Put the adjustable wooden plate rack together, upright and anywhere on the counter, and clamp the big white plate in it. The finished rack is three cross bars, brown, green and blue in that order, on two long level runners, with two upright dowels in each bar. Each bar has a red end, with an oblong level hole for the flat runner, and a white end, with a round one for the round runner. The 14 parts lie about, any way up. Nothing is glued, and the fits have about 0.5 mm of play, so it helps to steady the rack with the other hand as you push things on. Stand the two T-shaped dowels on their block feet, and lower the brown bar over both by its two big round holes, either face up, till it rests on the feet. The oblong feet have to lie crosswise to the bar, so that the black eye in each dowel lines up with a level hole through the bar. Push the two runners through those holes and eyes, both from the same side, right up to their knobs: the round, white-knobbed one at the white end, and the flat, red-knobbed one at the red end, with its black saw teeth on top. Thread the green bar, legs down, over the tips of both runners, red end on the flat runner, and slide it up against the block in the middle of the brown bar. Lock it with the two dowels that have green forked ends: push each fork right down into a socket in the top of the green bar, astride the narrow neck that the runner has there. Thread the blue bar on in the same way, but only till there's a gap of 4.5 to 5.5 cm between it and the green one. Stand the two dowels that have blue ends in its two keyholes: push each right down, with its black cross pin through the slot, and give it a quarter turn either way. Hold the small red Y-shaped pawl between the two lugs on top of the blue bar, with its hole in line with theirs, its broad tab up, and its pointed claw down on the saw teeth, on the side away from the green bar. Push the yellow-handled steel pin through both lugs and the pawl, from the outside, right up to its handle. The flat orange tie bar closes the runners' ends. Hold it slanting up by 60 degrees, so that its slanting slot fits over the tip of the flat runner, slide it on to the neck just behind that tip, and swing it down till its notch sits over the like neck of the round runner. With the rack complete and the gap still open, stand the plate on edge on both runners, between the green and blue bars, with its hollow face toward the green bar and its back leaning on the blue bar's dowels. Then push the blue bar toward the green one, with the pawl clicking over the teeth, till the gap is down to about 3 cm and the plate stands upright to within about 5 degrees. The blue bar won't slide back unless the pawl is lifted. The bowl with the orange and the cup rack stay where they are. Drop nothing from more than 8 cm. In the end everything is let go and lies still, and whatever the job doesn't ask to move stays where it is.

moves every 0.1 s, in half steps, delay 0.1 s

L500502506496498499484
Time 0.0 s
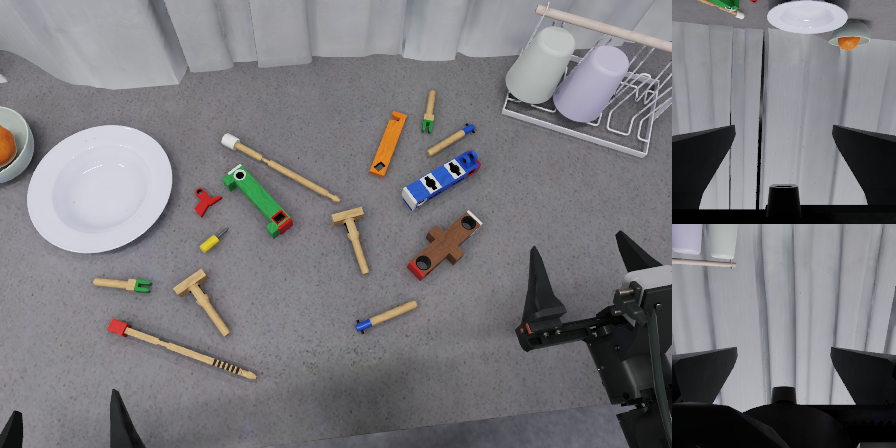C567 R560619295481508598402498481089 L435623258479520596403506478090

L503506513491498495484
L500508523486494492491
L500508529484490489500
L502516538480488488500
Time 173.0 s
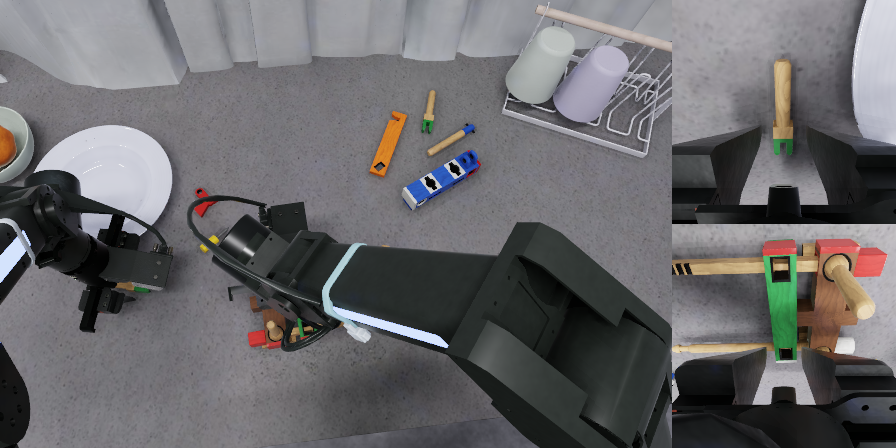C567 R486672301493594534401498486033 L423689301516599501510498599041

L502496499
L502496499500500500460
L501496498500500500460
L501496498500500500473
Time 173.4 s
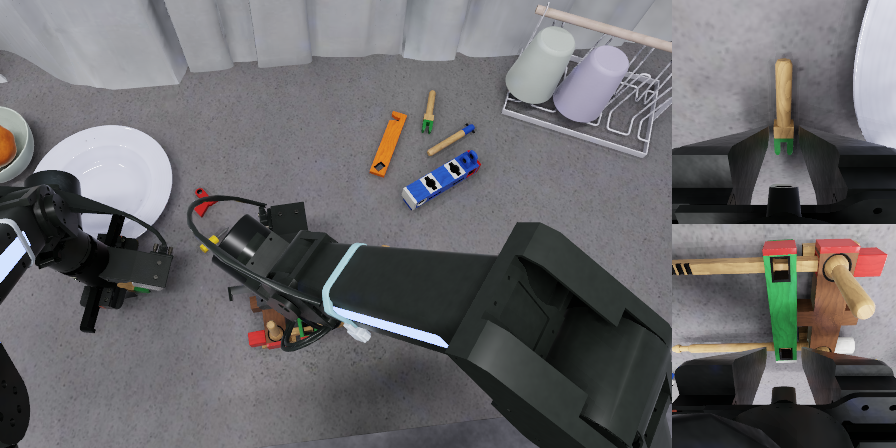C567 R486672301493594534401498486033 L423689300517599500510498599016

L501496498500500500484
L501498498500500500484
L500498500500500500484
hold
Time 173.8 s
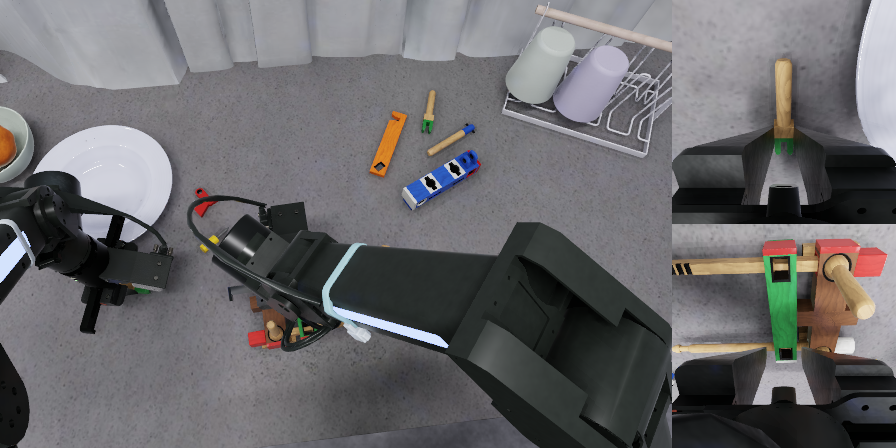C567 R486672301493594534401498486033 L423689300517599500510498599017

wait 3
R497488497493500504500 L499484502
R495478496487500509500 L500472500
R491460495477502514500 L504460501499494498490
R488450492472502519500 L508460500497488497490
R487442486465502521500 L516468496496478493490
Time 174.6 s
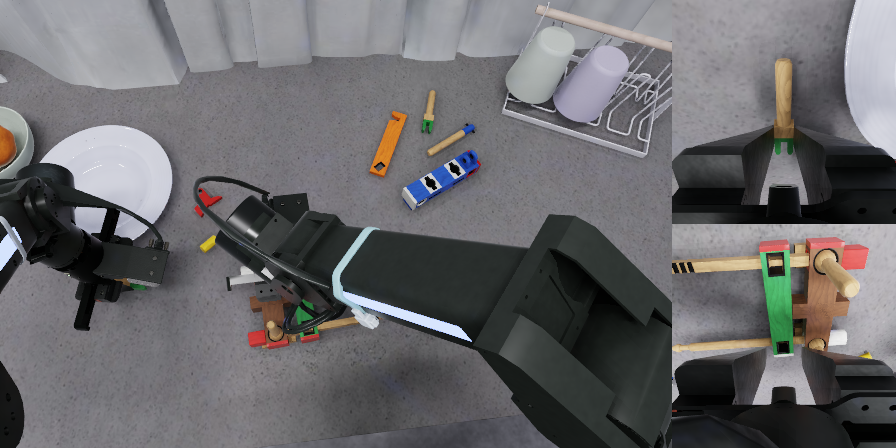C567 R486666301486596524401489489033 L423682300517599500507499600017

R488438484463502523500 L522474496494472490490
R488436482461502522500 L526486495491464489490
R488434482461502522500 L529492493489460489490
R487434480461502522500 L530494496489458487490
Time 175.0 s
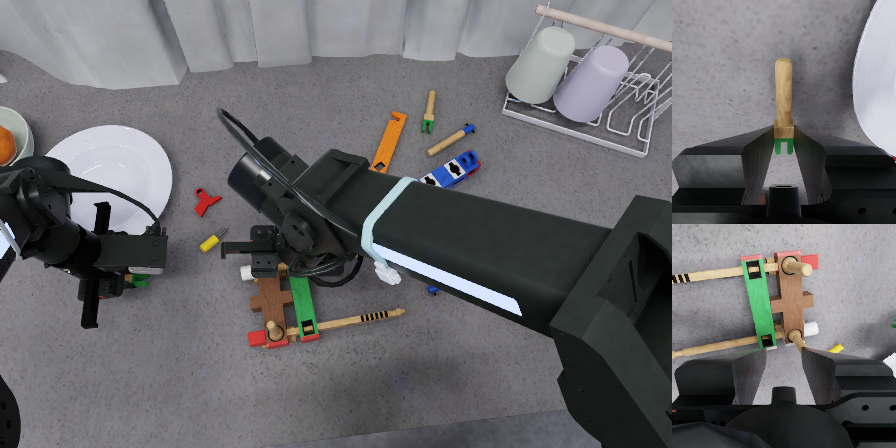C567 R483654300473596503404473496033 L427679300521598498487504599017

R487432480461502522500 L530494498489458487490
R489436480463502523500 L530494496489458489490
R490438483465502521500 L530494496487458488490
R492452483472500517500 L528492495487458488490
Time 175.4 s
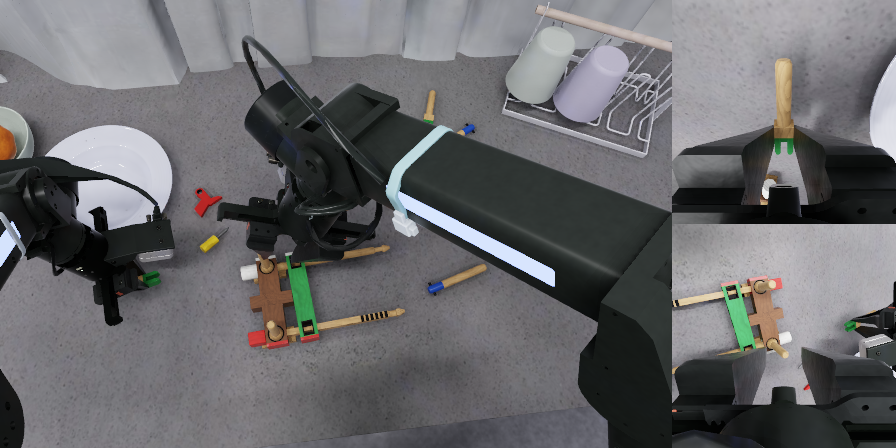C567 R482642298460590484408461506033 L432677299527596498463513592017

R490462485477500514500 L528492495487458488490
R493482488485498508500 L528492497487458488490
R496494493490498506500 L530492498485460487490
R497502495 L530492496485460487490
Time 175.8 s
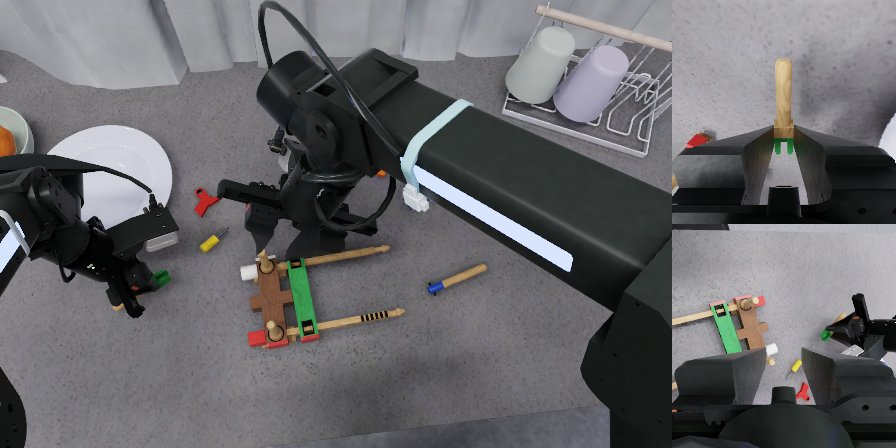C567 R481637297455586476411456511033 L436676299533594496442523578017

R497502497 L530490496484460489490
R495502496 L528490497482460489490
R495502496 L528490497482460489490
R497500497 L525490499482460489490
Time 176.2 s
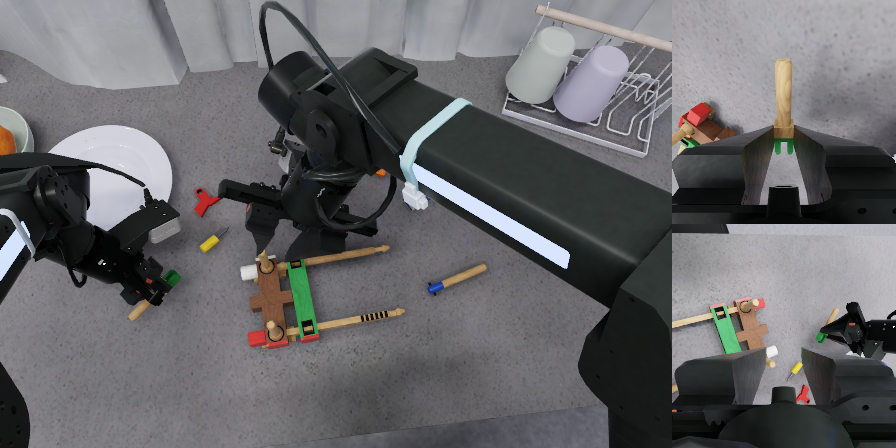C567 R481637296455585475411456511033 L440674298538592495426534558017

L527490499482460489490
L528490497480460490490
L528490497480462490490
L526490497480462490490
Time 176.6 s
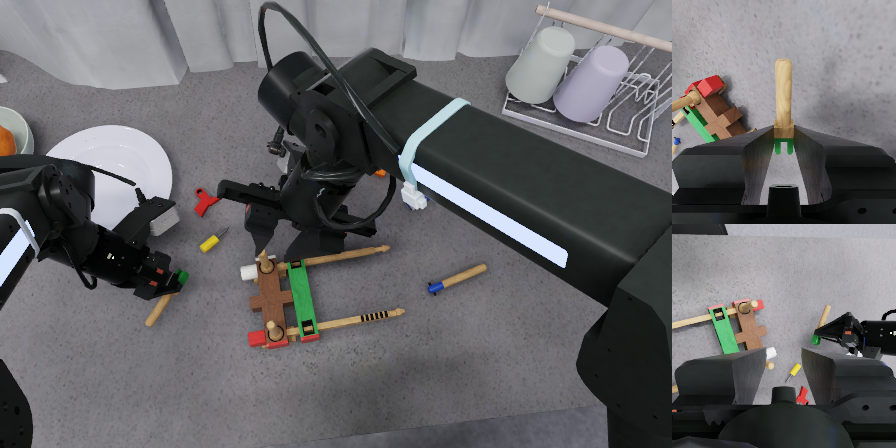C567 R481637296454585474411455511033 L444673298544590493417543534017

L526488497480462490490
L526488497478462490490
L526488497478462490490
L524488496477462492490
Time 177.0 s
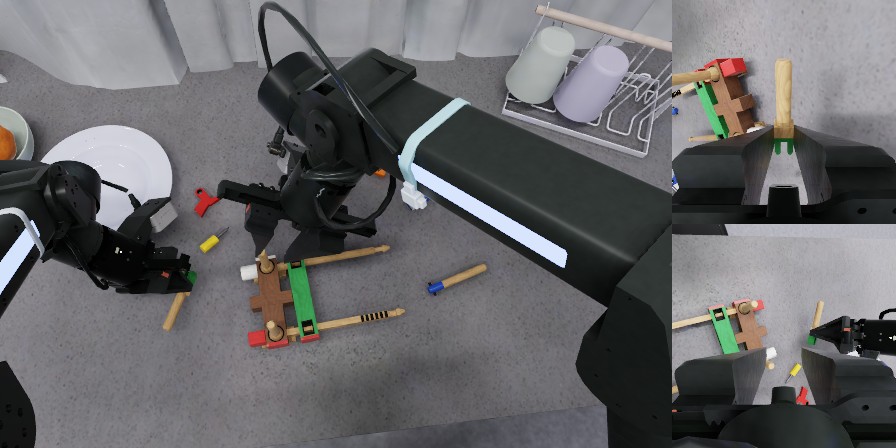C567 R481637296454585474411455511033 L448671297550586492414550507017

L523488498477464492490
L523488498475464491490
L523488498475464491490
L523488498475464493490
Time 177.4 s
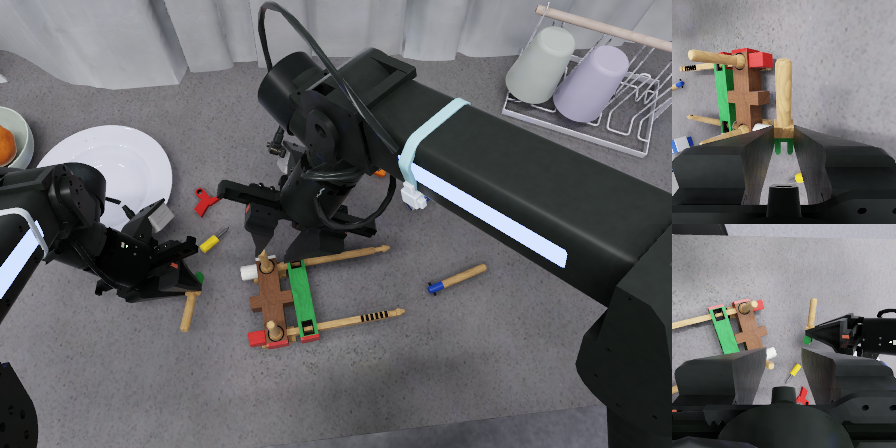C567 R481637296454585474411455511033 L451669297555583490417552480017

L523488498475466493490
L523486498475466493490
L521488498473466493490
L521488498473466493490
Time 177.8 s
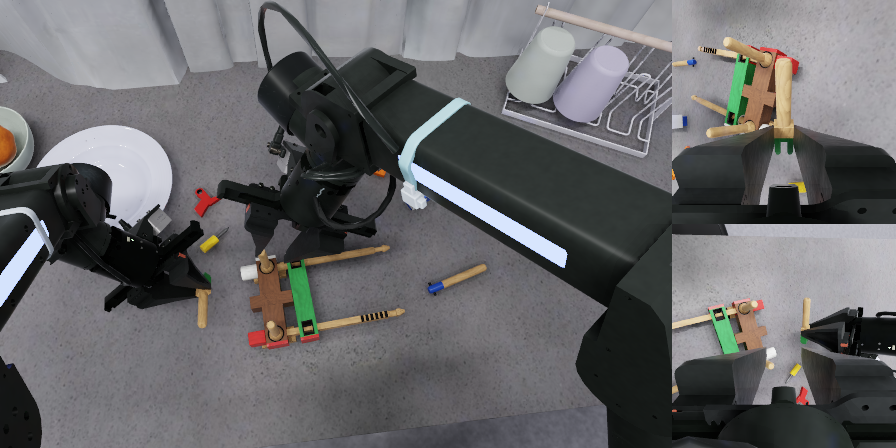C567 R481637296454585474411455511033 L455667296560579489426550454017

L522488496473466493490
L522486496472468494490
L521486498471468494490
L519486497471468494490
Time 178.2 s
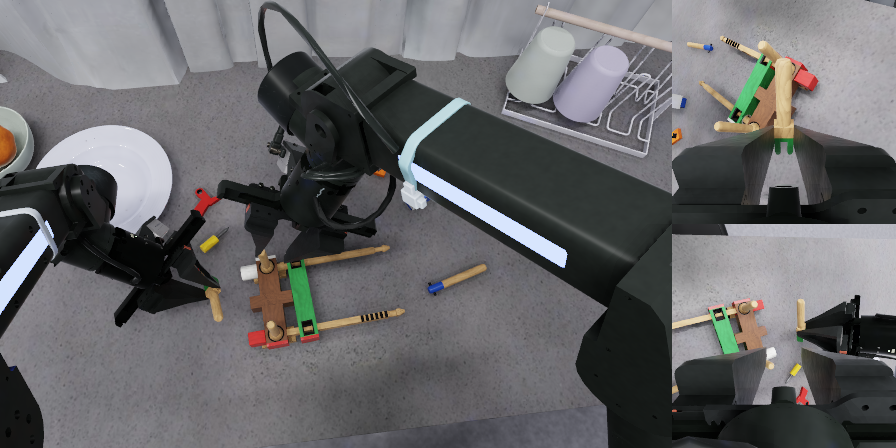C567 R481637296454585474411455511033 L458665295565575488439541432017

L519486499471468494490
L519486499471468494490
L519486497469468493490
L520486495468470495490
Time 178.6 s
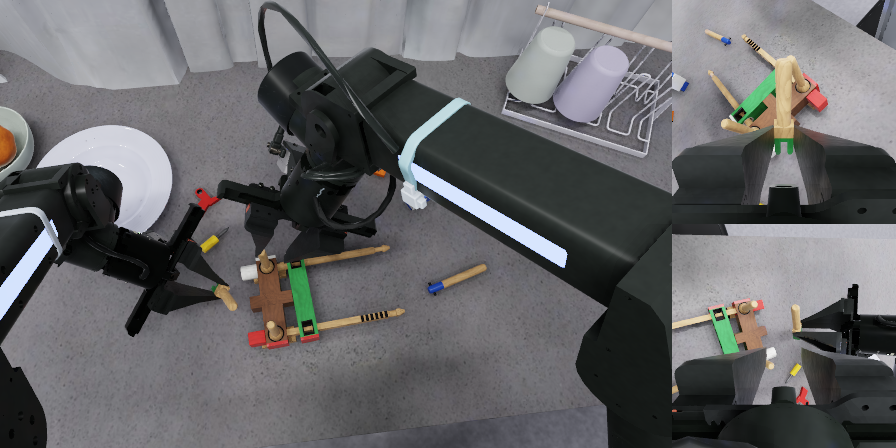C567 R481637296454585474411455511033 L461663295569571488456529415017

L518488495468470495490
L518488495466470495490
L518486497466470495490
L518486495466472495490
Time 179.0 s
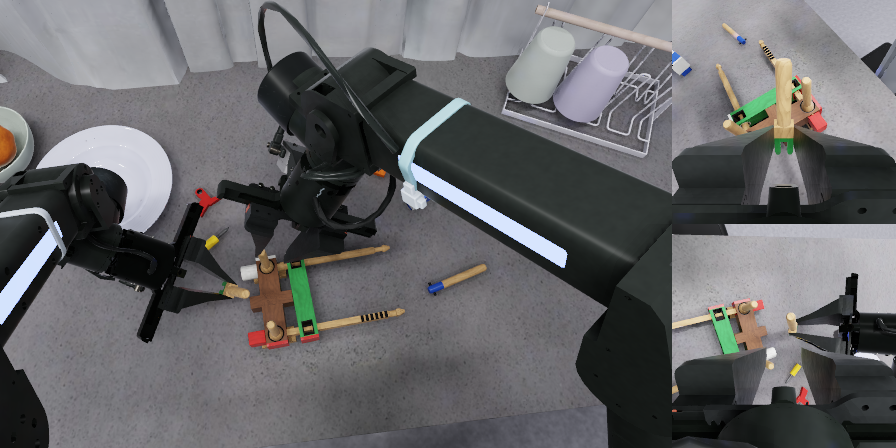C567 R481637296454585474411455511033 L464661293574567487473511404017

L518486495466472495490
L518488495466472495490
L516488496468476495490
L511490497476482497490
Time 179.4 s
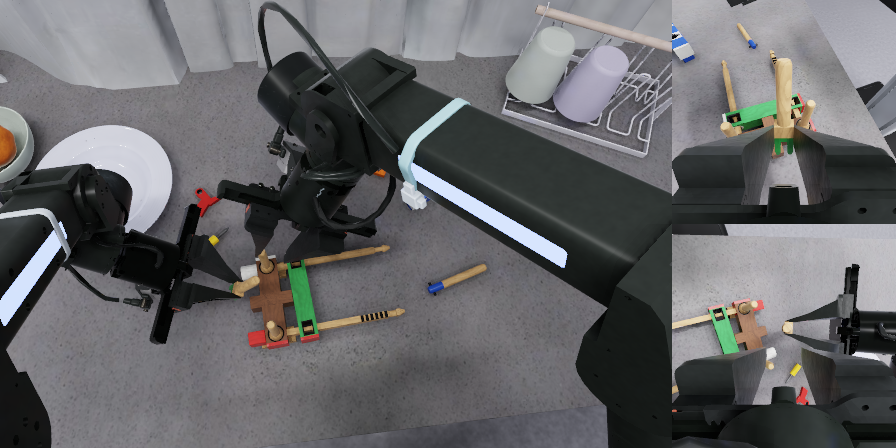C567 R481637296454585474411455511033 L467658292577562487489492401017

L509490496478484498490
L511490497476482497490
L509492496480486497490
L509494496482488497490
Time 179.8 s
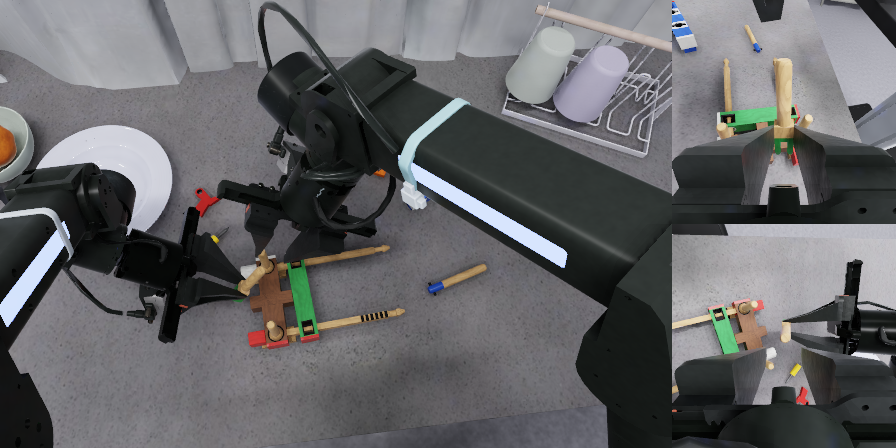C567 R481637296454585474411455511033 L469657292580559487499480402017

L507496496482488497490
L505498497488492499490
L503498497494496500490
hold
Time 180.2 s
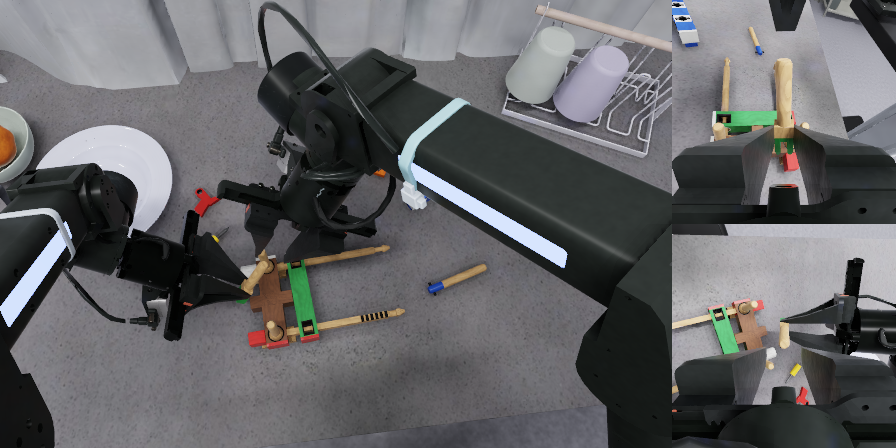C567 R481637296454585474411455511033 L470656292581558487503473404017

hold
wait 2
R496508499
R493514496
R489520495502500501500
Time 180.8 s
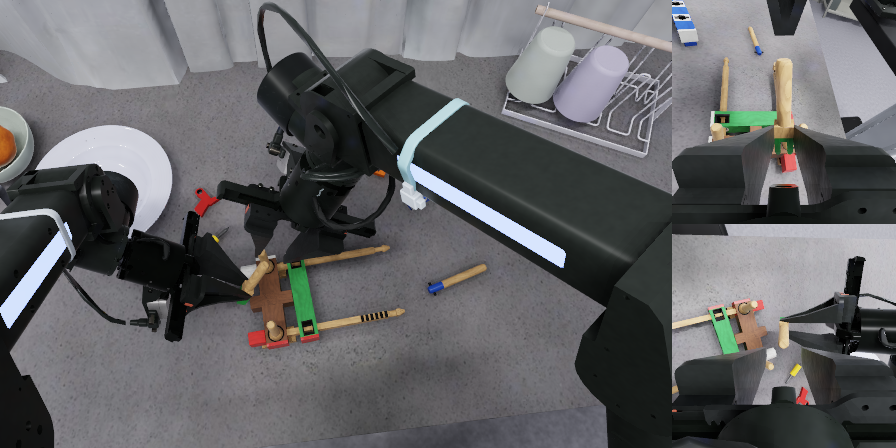C567 R480638296454585474411455510033 L470656291581558487504472404017

R489522495
R490518499
R494516500
R494516500
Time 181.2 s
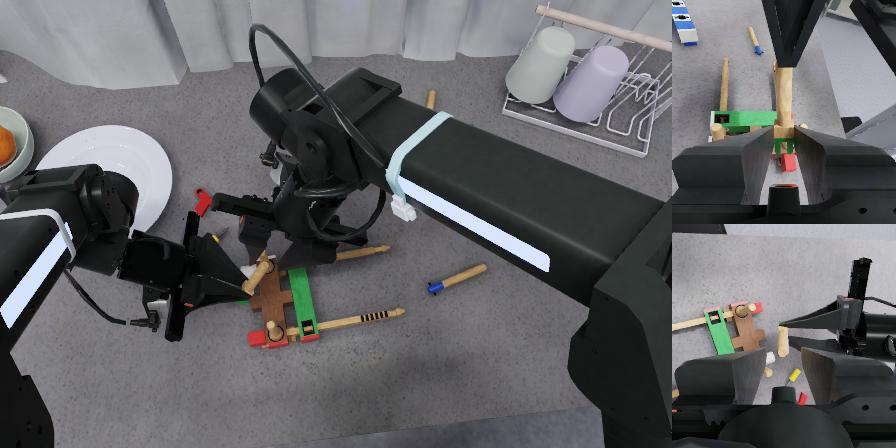C567 R478641295454585474411455510033 L470656291581558487504472404017

R494516498
R496512501
R496512501
R496512501
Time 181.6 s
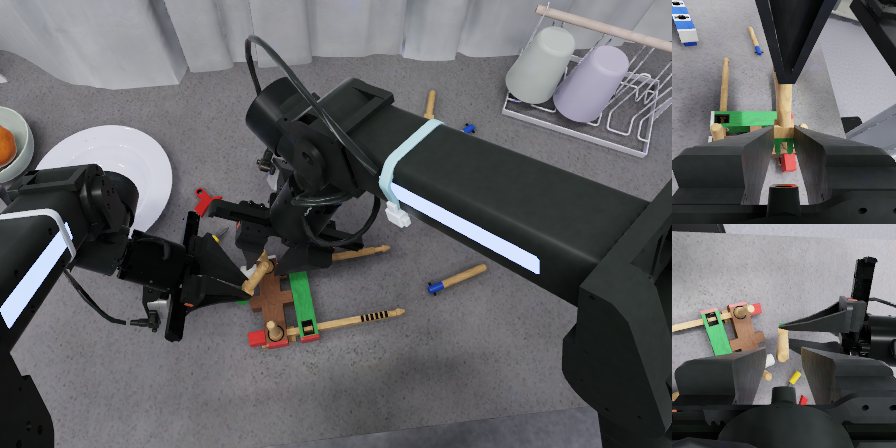C567 R477643294454585474411455510033 L470656291581558487504472404017

R496510499
R499506502
R501504502
R501504502
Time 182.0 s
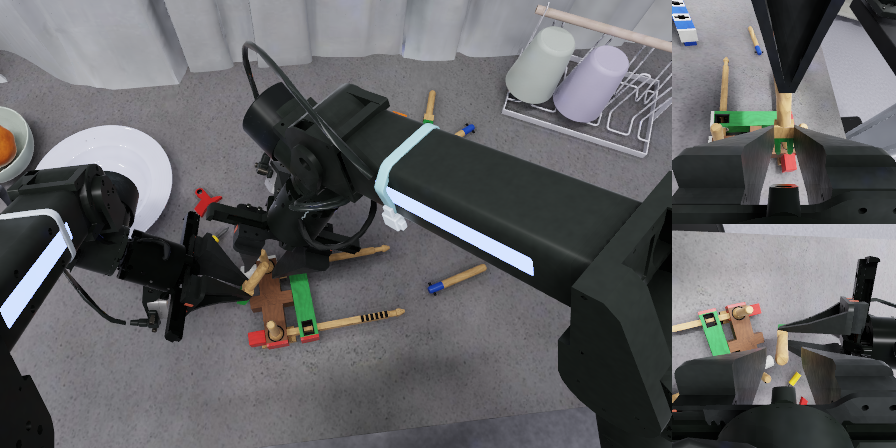C567 R477644294454585474411455510033 L470656291581558487504472404017

R501504504502502499467
R501502504502502499467
R501502502502502501482
R499500502502502501490
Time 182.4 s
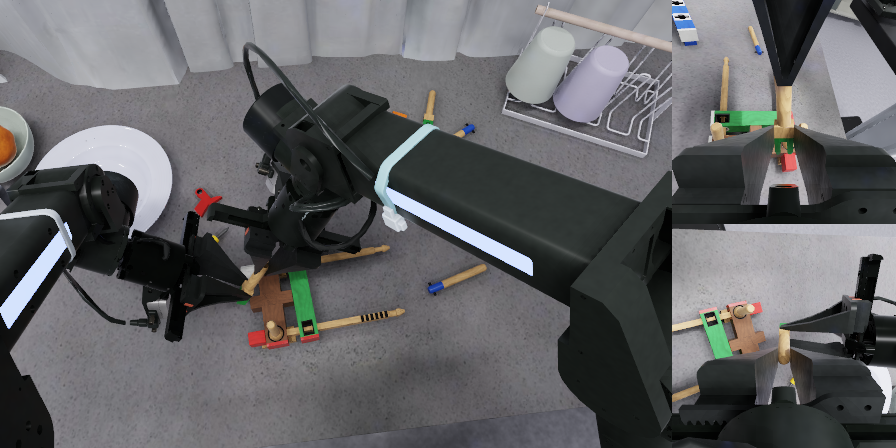C567 R477644294454585475411455510011 L470656291580558486504472404017

R499498502500500500490
R499498502500500500490
hold
hold
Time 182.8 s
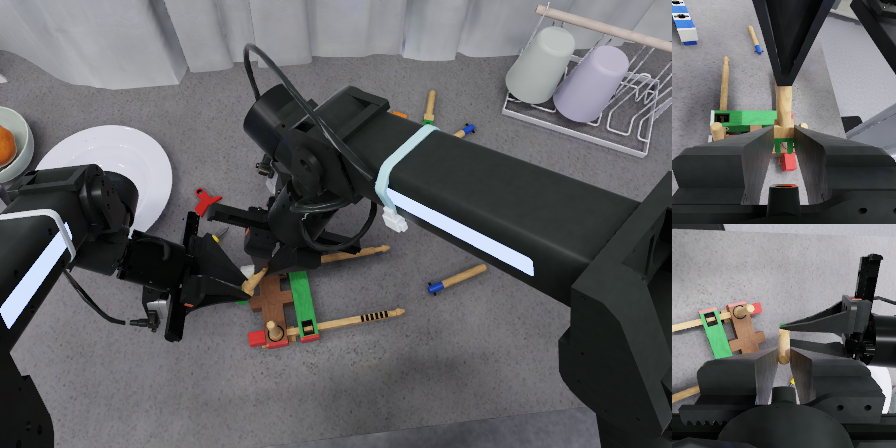C567 R477644294454585475411455510011 L470656291580558487504472404017

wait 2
L500500500501500498517
L500500500501500498517
L500500500500500500514
hold
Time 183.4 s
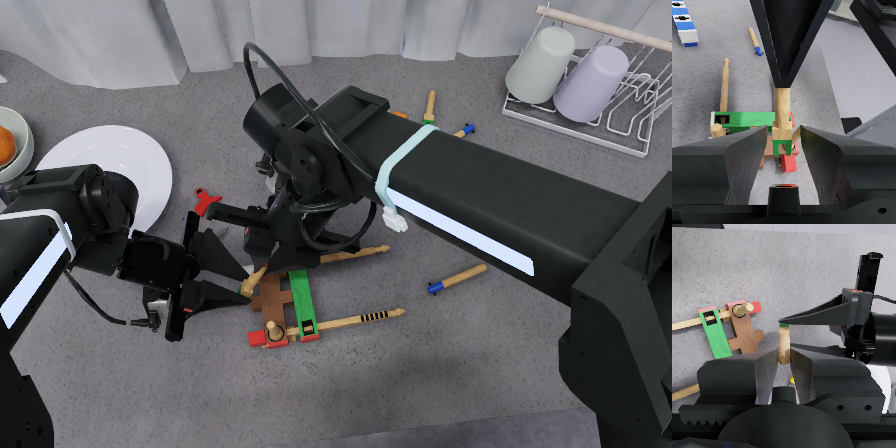C567 R477644294454585475411455510011 L470656291581557487504472404032

hold
hold
hold
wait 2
L489494503
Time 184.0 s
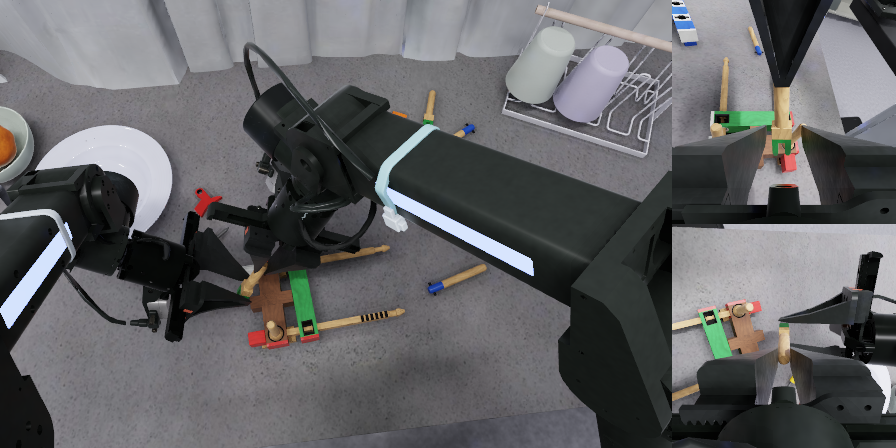C567 R477644294454585475411455510011 L470656291581558487504472404032

L478486504
L463484500
L452490495500502500500
R501482502503500497490 L440500485501504502500
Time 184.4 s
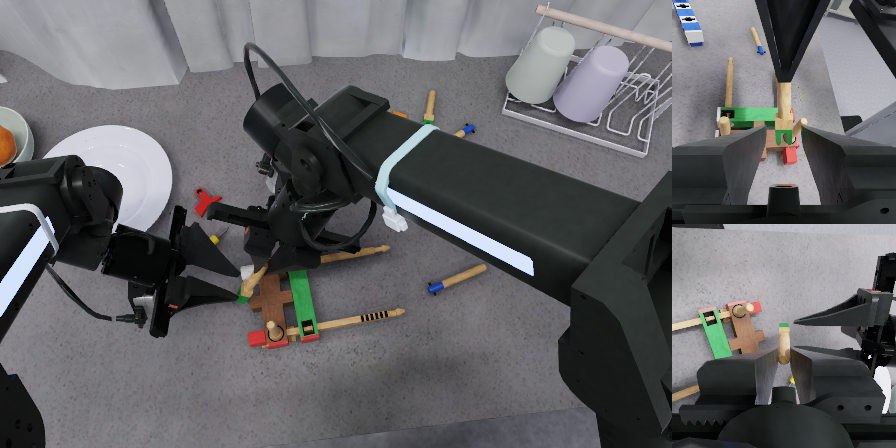C567 R477644294454585475411455510011 L464653292580558487504473404032

R502464509506498493490 L432508477503506505500
R502472507506498493490 L453508481501504502500
R508468508508496488490 L456516478503506503500
R513456514512492480490 L452524472505508504500
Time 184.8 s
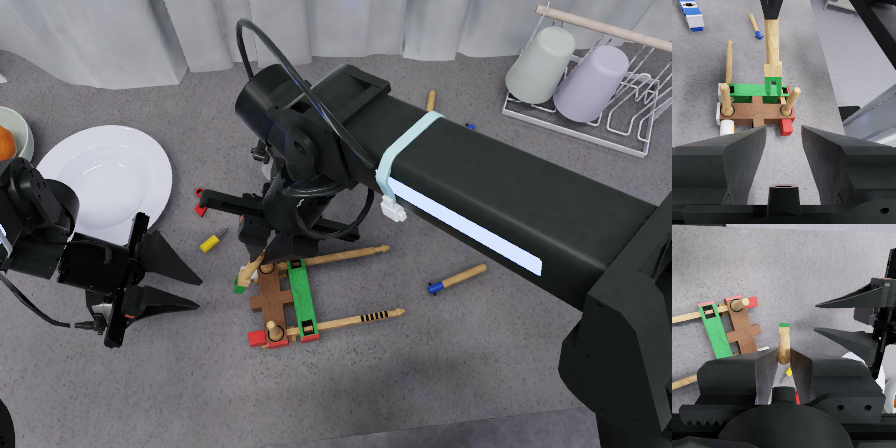C567 R477639296457588477410458508011 L454654289579560487502476403032

R509464511511494484490 L461520477503506503500
R518482511514492479490 L467518478501504502500
R524492519516490471490 L472518480504504501500
R525512530521486469490 L480514484
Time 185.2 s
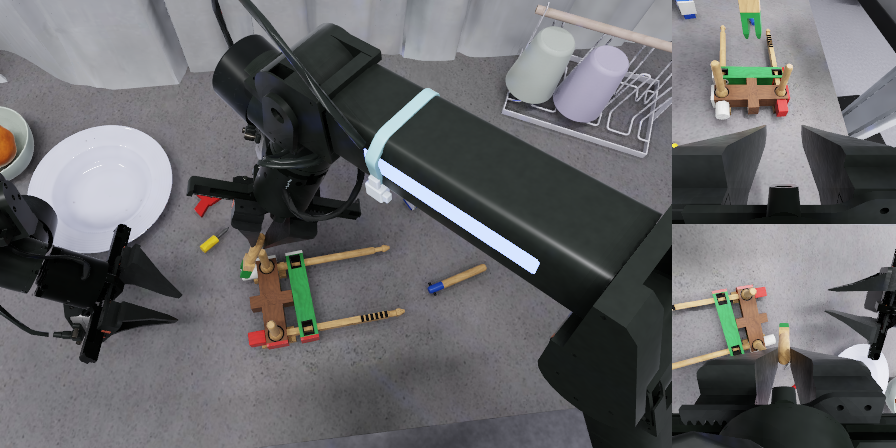C567 R478632300468593484405468500011 L447657285577562486500478402032

R527538530522484467490 L490508493
R524564525519486470490 L501504498
R520572524518488474490
R513562522516490481490
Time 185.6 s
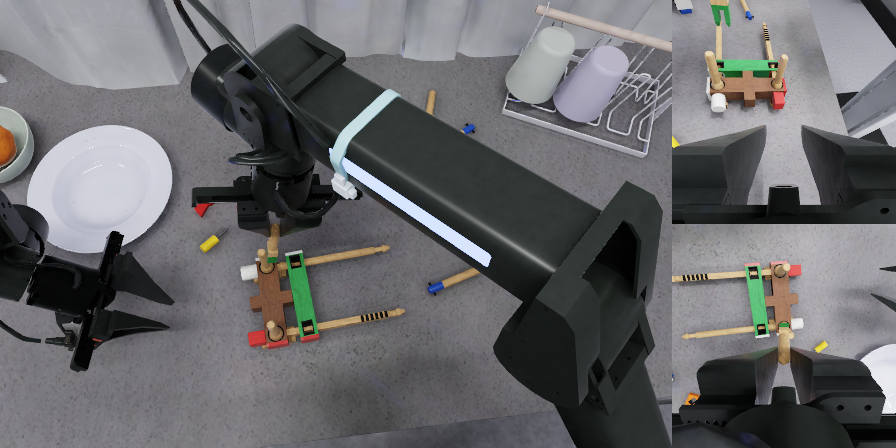C567 R482641305487599493402486490011 L445658284577562486500479402032

R509556519513492485490
R506550514509492490490
R505546512508494492490
R504538509508496492490
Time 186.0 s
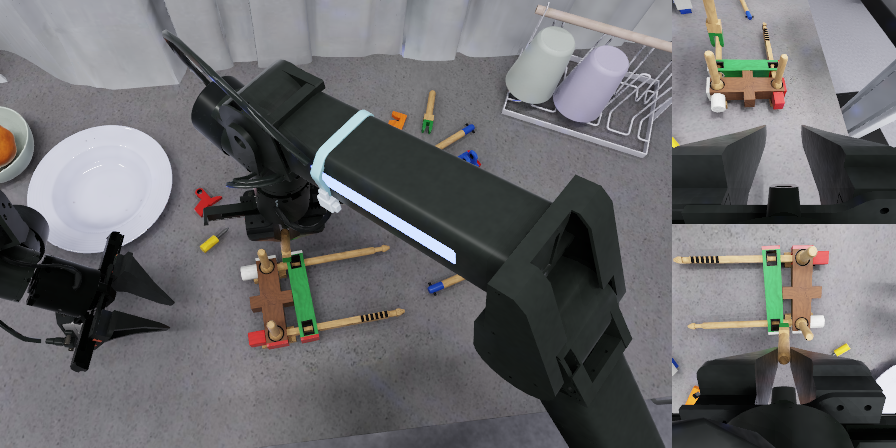C567 R484651307494600497401493485011 L445658284577562486499479402032

R502526509506496493490
R502522507505496495490
R505520505504498495490
R503520505505498497490
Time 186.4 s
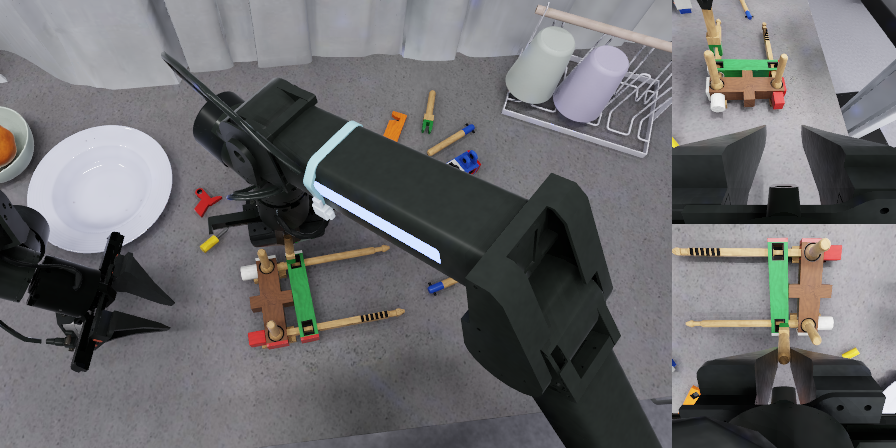C567 R484655308496600499402496483011 L445658284577562486499479402032

R503520505
R503518505503498497490
R503516505504498495490
R505514504504498495490
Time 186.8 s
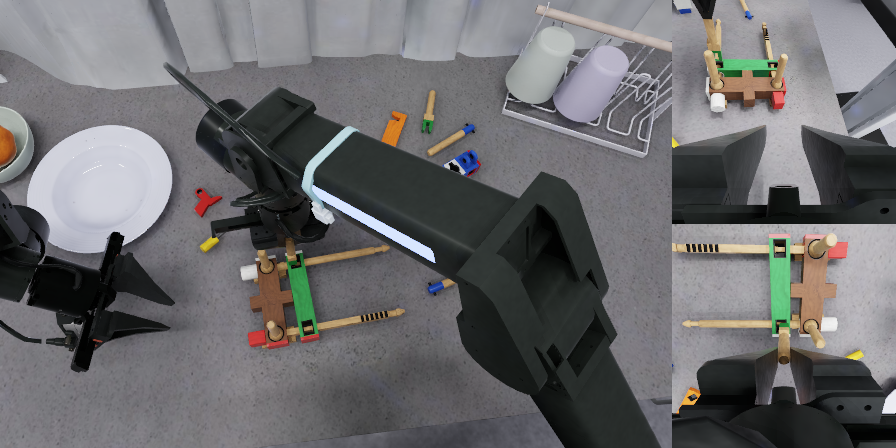C567 R484658308497600499402497482011 L445658284577562486499479402032

R501506504
R501502502
R501502502
hold
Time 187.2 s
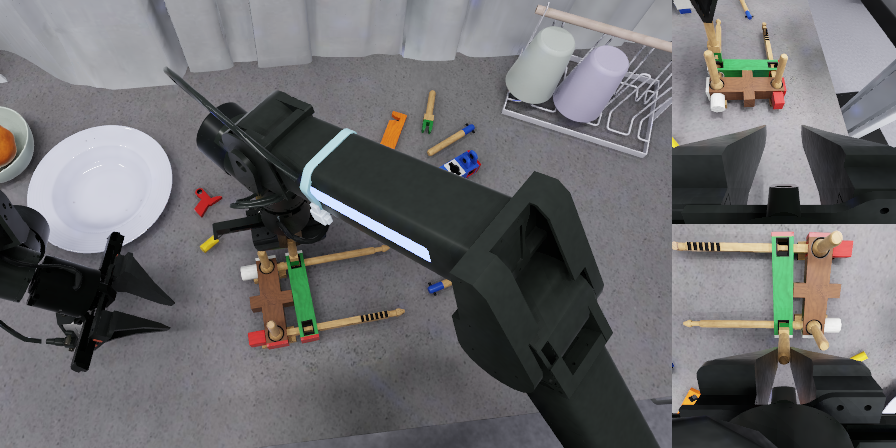C567 R485658309498600500402498482011 L445658284577562486499479402032

R501506502
R501508502
R500510500
R502512501
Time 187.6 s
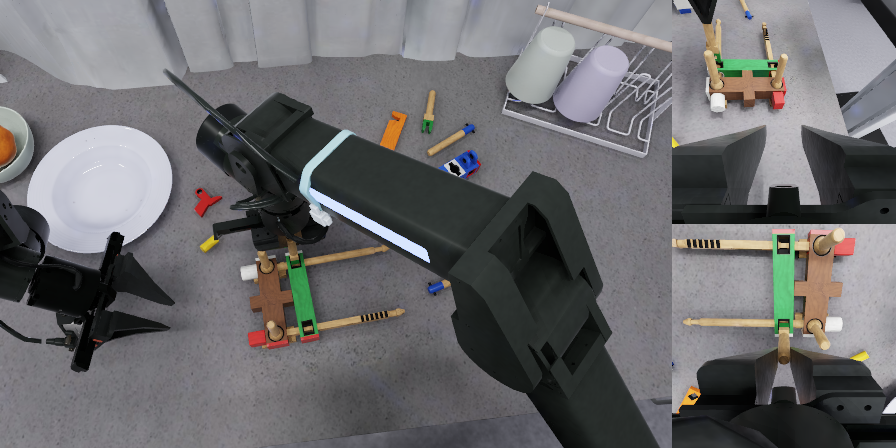C567 R485659309498600501402498482011 L445658284577562486499479402032

R502508501
R502504501
hold
hold
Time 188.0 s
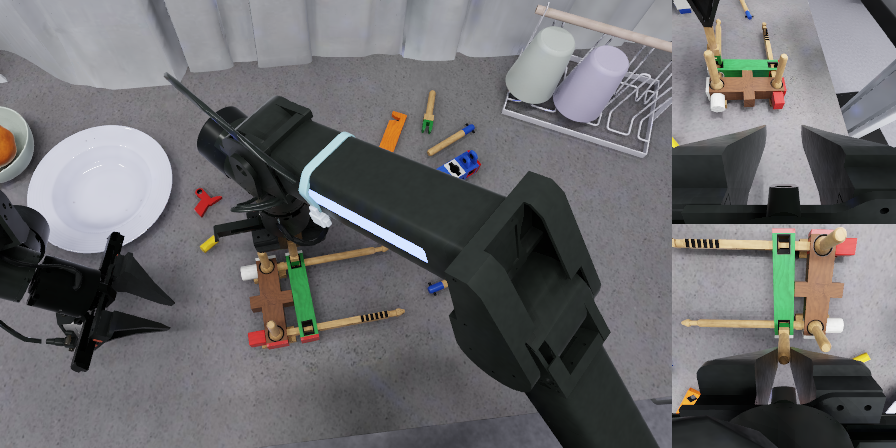C567 R485660309499600501402499482011 L445658284577562486499479402032

R500506500
R500508500
R498512499
R496514499
R496516499
R498516499
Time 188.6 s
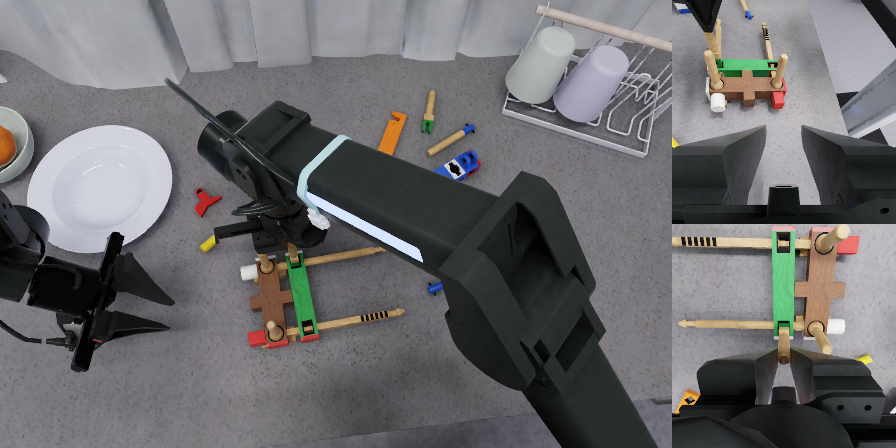C567 R484662309499600501402499481011 L445658284577562486499479402032

R498516499
R498514499
R498514499
R498516499
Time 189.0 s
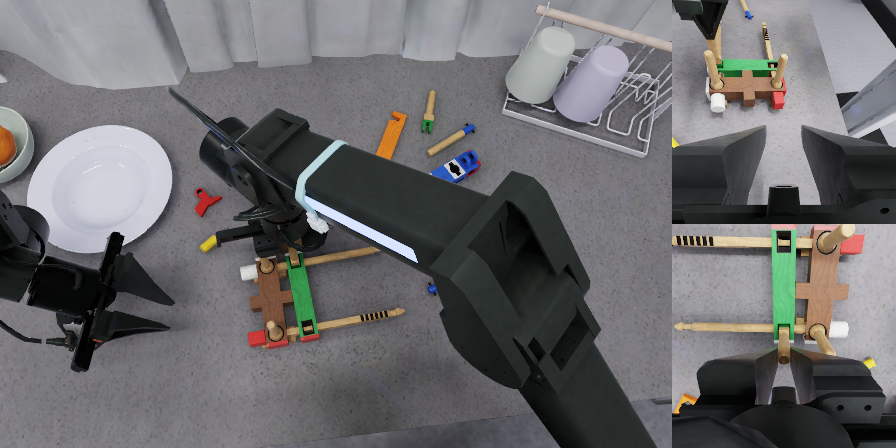C567 R484665309499600501402499481011 L445658284577562486499479402032

R498514499
R498512499
R498506499
R498506499
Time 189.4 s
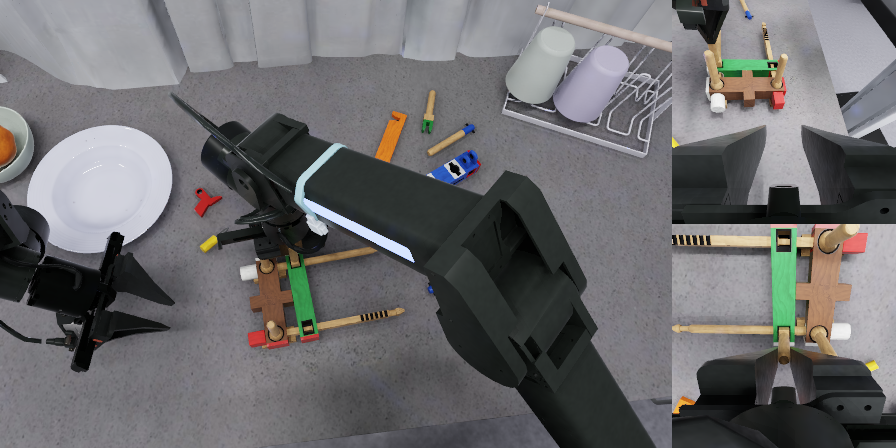C567 R484666309499600501402499481011 L445658284577562486499479402032

R498506499
R498506499
R496506499
R498506499
R498504499
R498504499
R498504499500502500518
R498504499500502500518
R498504499500500500514
hold
R500496500
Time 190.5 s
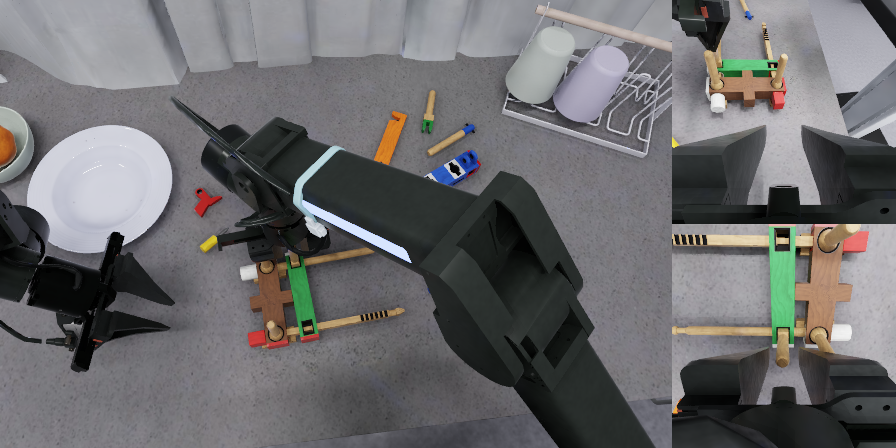C567 R484668309499600501402499482027 L445658284577562486499479402032

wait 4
R500482500
R500468500
R509456511502502501514
R519448522506504500514
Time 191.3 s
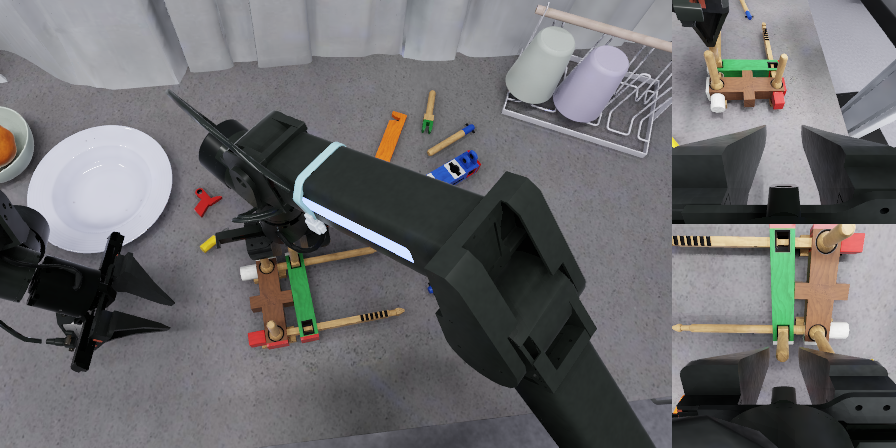C567 R484663309499600501402499482033 L445658284577562486499479402032

R538462542511508499508
R550474558515510500500
R546488550513510499500
R543498553515510500500
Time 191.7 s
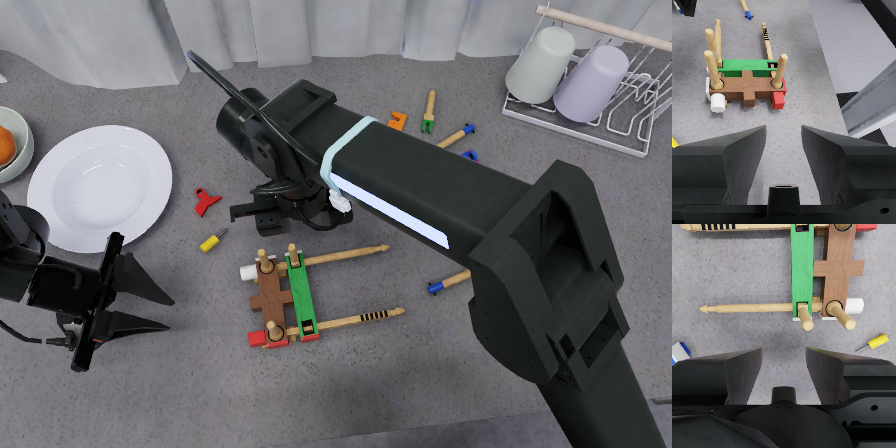C567 R492658318500600508401500488041 L445658284577562486499479402032

R543504553515508500500
R551506564516510500500
R537502547512508501500
R535502547514506502500
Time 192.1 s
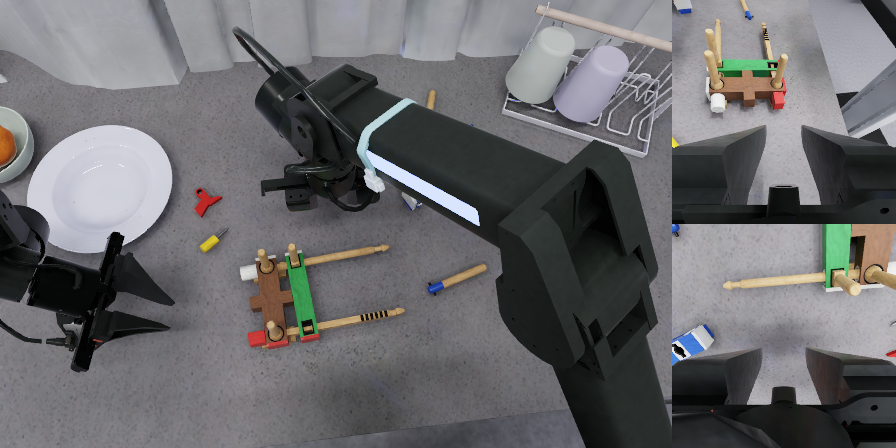C567 R501659327501599515400502494041 L445658284577562486499479402032

R538508550515508500500
R549510563518510501500
R538506550515508500500
R535508547513508499500
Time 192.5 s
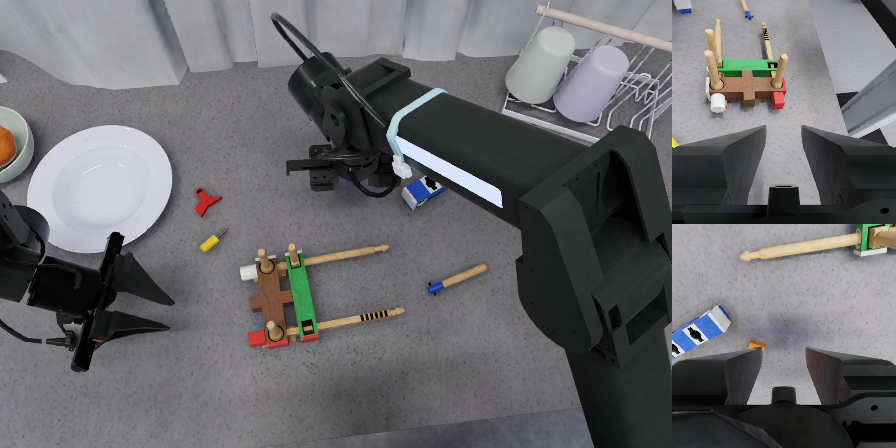C567 R508661335502597522400502499041 L445658284577562486499479402032

R538512552515508500500
R549518561516510500500
R541516547513508499500
R535518545513506499500
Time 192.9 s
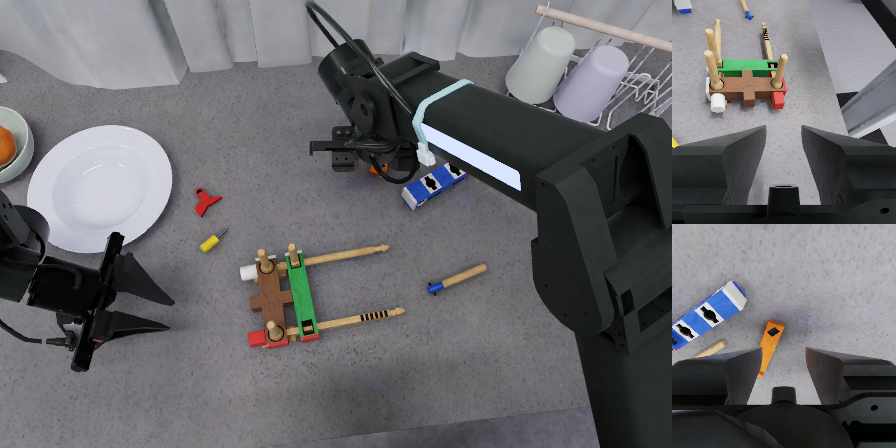C567 R516663344503595530400501505041 L445658284577562486499479402032

R538522550513506499500
R550528559515510500500
R542520545511508499500
R536520543513508499500
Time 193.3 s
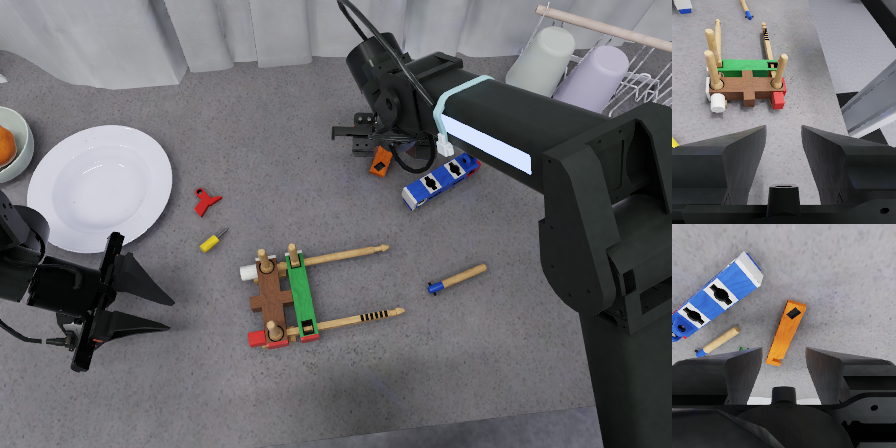C567 R523667352504593536400501509041 L445658284577562486499479402032

R537526547515508500500
R548532559516510500500
R540522542511508499500
R532520540511506499500
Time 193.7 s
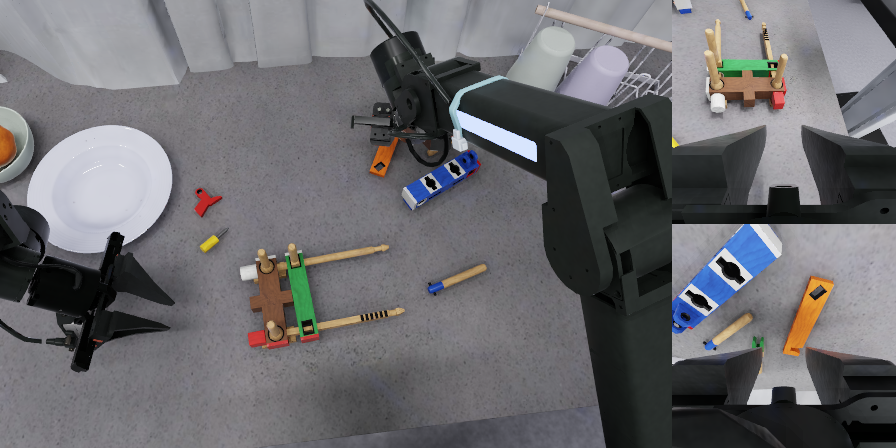C567 R530671359507591542401500515041 L445658284577562486499479402032

R526520540512504501500
R530522542512506501500
R532520536510506501500
R522512527508504500500
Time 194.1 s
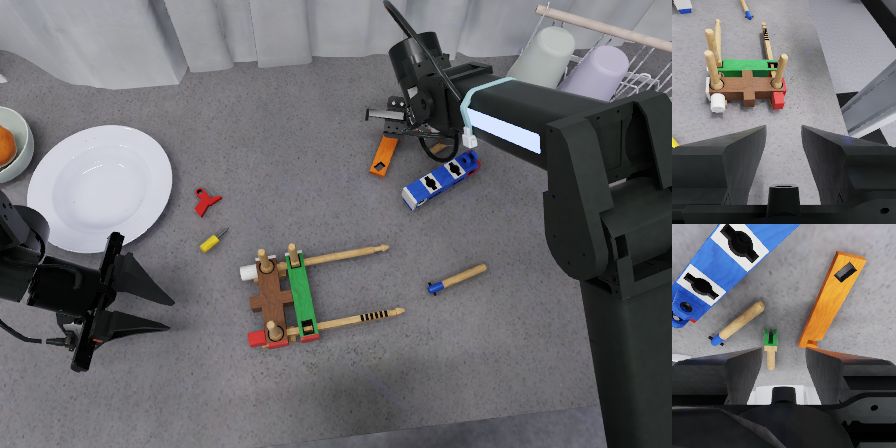C567 R535675365507588546402499517041 L445658284577562486499479402032

R514510523506504500500
R513510520506504500500
R514510518506504500500
R514510516504504499500
